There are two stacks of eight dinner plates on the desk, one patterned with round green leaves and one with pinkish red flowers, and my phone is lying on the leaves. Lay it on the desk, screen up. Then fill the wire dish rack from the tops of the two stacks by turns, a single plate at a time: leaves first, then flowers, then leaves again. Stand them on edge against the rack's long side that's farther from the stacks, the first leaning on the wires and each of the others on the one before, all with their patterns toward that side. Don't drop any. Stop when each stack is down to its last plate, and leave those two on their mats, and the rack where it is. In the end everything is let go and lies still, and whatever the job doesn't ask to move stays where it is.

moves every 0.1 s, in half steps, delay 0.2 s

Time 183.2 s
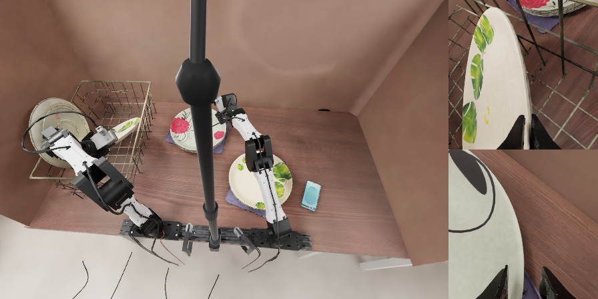C557 R505720456474570567583481552020 L392681379533568565557541428005

L501452508
L501452508
L501462508
L499466508
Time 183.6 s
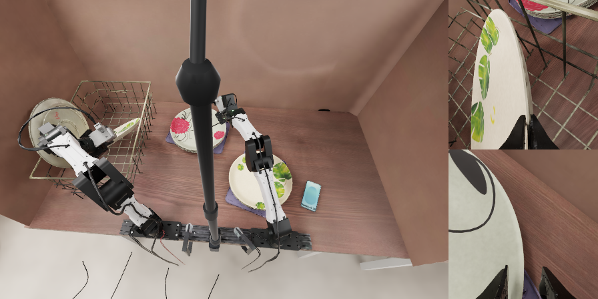C557 R505720456474570567583481552020 L392678379532569565557540428003

L497470508504496502505
L497470508
L497470508
L497470506
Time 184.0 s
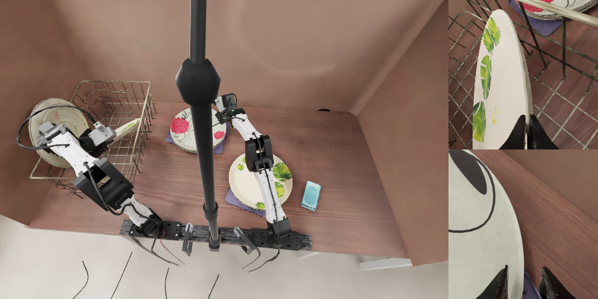C557 R505720456474570567583481552020 L392677379533569565557540428003

L499476506
L499480506
L498484504
L500488504
